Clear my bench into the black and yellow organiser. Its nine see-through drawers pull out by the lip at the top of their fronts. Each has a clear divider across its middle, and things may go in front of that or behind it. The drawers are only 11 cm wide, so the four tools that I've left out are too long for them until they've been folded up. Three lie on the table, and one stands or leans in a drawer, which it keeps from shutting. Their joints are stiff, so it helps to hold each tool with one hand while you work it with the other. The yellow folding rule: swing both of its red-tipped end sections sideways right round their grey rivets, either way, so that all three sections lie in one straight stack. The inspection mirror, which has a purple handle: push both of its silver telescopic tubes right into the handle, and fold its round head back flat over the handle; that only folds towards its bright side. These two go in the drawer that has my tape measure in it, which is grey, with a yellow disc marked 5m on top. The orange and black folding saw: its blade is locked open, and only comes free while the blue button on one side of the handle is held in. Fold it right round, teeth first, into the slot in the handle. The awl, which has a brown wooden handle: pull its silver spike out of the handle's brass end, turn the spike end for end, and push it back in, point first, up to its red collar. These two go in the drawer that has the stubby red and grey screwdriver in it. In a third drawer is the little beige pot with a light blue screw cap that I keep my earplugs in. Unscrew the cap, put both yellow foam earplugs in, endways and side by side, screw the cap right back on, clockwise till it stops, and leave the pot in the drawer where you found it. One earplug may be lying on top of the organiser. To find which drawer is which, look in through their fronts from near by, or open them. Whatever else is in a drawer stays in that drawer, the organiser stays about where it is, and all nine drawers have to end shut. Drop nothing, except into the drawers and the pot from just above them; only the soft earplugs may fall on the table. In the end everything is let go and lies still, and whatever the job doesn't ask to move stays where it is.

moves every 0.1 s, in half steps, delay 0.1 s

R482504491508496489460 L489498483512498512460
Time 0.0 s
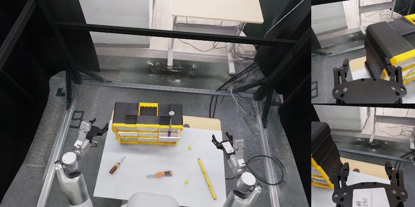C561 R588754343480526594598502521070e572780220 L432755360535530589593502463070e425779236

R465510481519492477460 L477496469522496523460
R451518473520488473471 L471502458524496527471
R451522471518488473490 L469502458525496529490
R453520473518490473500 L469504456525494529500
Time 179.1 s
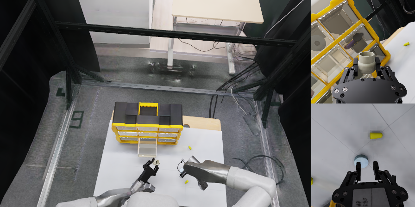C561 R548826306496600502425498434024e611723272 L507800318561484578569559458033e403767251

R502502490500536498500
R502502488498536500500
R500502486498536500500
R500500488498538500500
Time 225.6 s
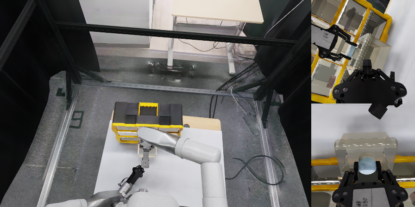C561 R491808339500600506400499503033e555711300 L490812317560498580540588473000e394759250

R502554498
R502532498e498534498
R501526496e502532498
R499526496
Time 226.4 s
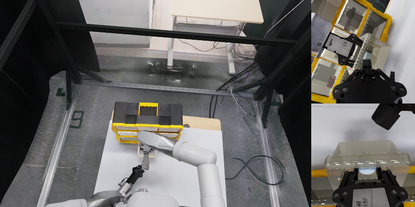C561 R491820339500600506400499503033e553720299 L490812317560498580540588473000e394759250

R500516498e501524496
R500516498e503526495
R501516496
R504510499
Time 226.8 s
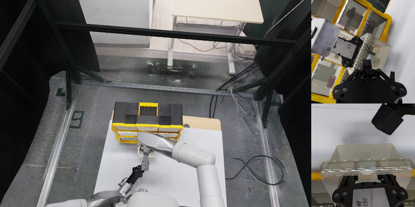C561 R491823339500600506400499503033e553723299 L490812317560498580540588473000e394759250

R502504502
hold
hold
hold
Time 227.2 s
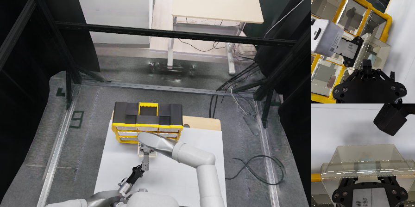C561 R491824339500600506400500503033e553724299 L490812317560498580540588473000e394759250

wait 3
R500500500500500500514
R500500500500500500510
R500500500500500500508
hold
hold
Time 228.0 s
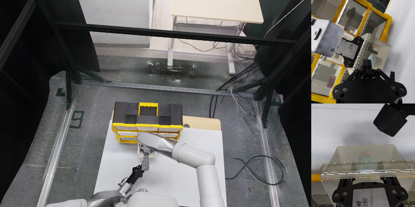C561 R491824339500600506400500503042e553723299 L490812317560498580540588473000e394759250

hold
R500470500
R500440500
R501440504
R503440504
R504434499
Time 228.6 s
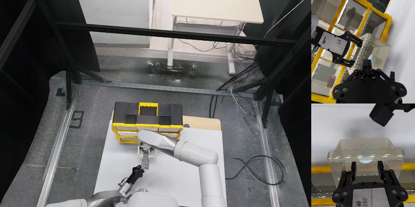C561 R491815338500600505400500503042e556719299 L490812317560498580540588473000e394759250

R501442504
R506462499 L505500505508498513500
R515472492 L512500512514494526500
R519472491 L520496513516494528500
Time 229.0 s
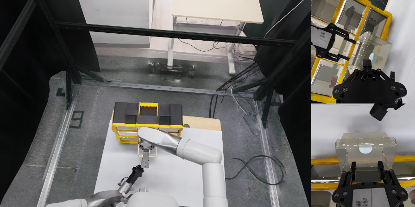C561 R491806338500600506400499503042e558714300 L489813318559498581536590475000e394759250

R517470491e520460499 L522492511518496526500
R517470491e518456499 L520496509518496526500
R519470495502500500500 L520498509516496526500
R519472493 L520500509516496528500
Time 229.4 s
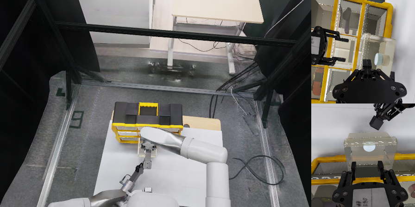C561 R494800336499600506400499503042e562707300 L492812322555500583514599491000e397762252

R519474491502500502500 L520498511516496528500
R511482494e512466496 L516498526508498515500
R506492499e498470498 L510500539
R504498501 L505500558
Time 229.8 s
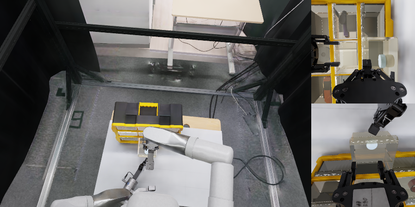C561 R497796335498600506400498503042e566703299 L495812326553501585500600499000e399763254

L505498570
L504496552
L504496550e514508510
Re492484499 L506500554e516508512
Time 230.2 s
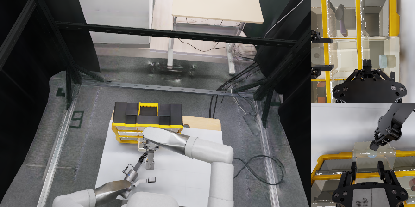C561 R497795335499600507400498503042e565701299 L495812336553501585500600499000e401763258

Re492482499 L502496550
R505498503 L502496540
L504498536
L505498534
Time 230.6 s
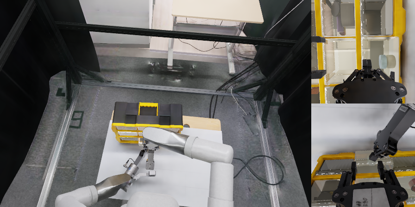C561 R497795335499600507400498503042e564699299 L495812346553501585500600499000e403764261

L504498528
L503498522
L505498517
L504498510
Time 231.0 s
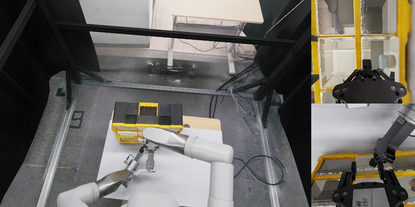C561 R497795335499600507400498503042e564699299 L496812351553501585500600499000e405764263

L504498510
L504500512
Re494490499 L504500514
Re494490499 L504500512
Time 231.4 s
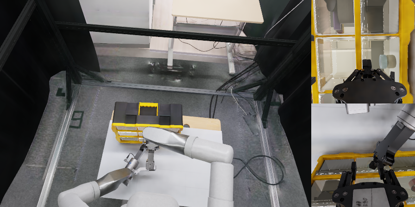C561 R497795335498600507400498503042e564699299 L496812353553501585500600499000e406765264

L503500508
L503498504
L503498504
L503498504
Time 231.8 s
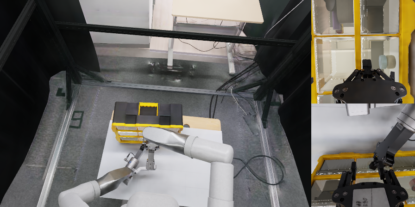C561 R497795335499600507400498503042e565698298 L496812354553501585500600499000e406765264

L503498504
L503498504
L503498504
L503498504
R520500485 L496498474
R540500470 L491498445
R552500468 L491502427
R555500465 L486506437
R555500465 L481504456
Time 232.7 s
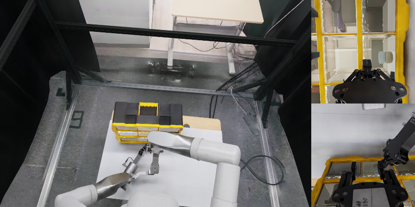C561 R504796329498600507400498503042e571696297 L493811346553500585500600500000e402764261

R550500468 L479504469
R528500484 L491504479
R522500486 L493504481
R524498486 L493500481
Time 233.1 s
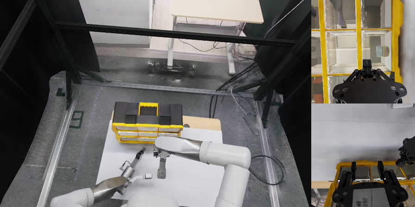C561 R512796324499600506400498503042e579694294 L490812341553500585500600500000e399762258

R526498486 L491502479
R521500491 L495502483
R517500491 L498502484
R515500492e507488493 L498502486
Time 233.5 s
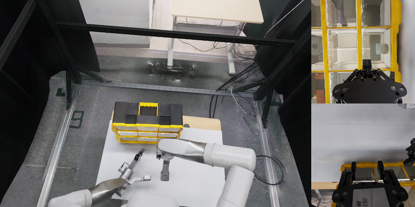C561 R516796321499600506400498503042e583693293 L488812339553500585500600500000e398761257

R513500494e505488493 L498502488
R514498496 L498502488
R513500494 L498502486
R512500496 L500502488
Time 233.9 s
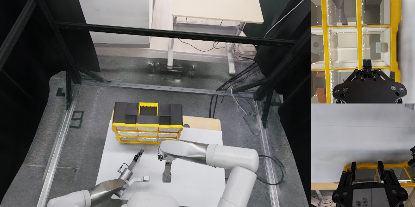C561 R518796319499600506400498503042e584691291 L487812338553500585500600500000e397760256

R508500499 L502502490
L503502493
L503502493
L503502493
L503502493
L503502493
L503502493
L503502495
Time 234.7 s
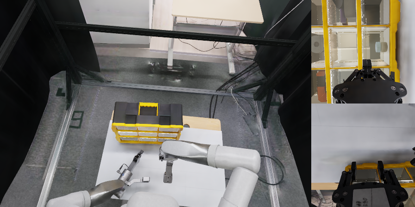C561 R519796319499600507400498503042e585691291 L486812337553501585500600500000e396760256

hold
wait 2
L502500498500500500540
L502500498500500500540
L502500500500500500534
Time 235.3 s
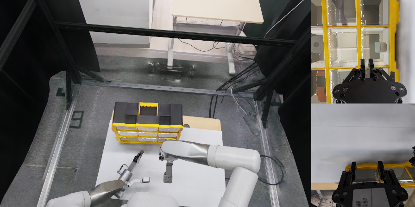C561 R519796319499600507400498503042e585691291 L487812336553501585500600499008e396760256

L502498500500500500515
hold
hold
hold
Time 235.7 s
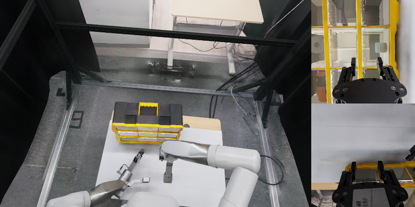C561 R519796319499600507400498503042e585691291 L487812336553501585500600499041e396760256

hold
hold
hold
hold
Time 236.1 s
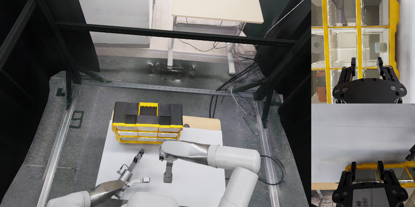C561 R519796319499600507400498503042e585691291 L487812336553501585500600499042e396760256

hold
hold
hold
hold
